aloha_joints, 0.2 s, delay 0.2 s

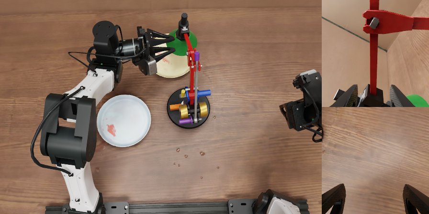R joints -23 67 62 -59 -17 -35, 270 -310 214, 49 10 -86, 27 -96 4, 59. L joints -10 119 74 43 74 64, 454 12 239, 12 -99 0, -47 -6 -88, 33. Camera 36 40 917, 32 1 -95, -2 -100 -1
[-0.173, 2.082, 1.296, 0.748, 1.286, 1.123, 0.35, -0.402, 1.178, 1.080, -1.033, -0.298, -0.608, 0.62]

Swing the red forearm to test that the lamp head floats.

[-0.181, 2.087, 1.310, 0.752, 1.290, 1.106, 0.35, -0.403, 1.193, 1.087, -1.038, -0.285, -0.615, 0.63]
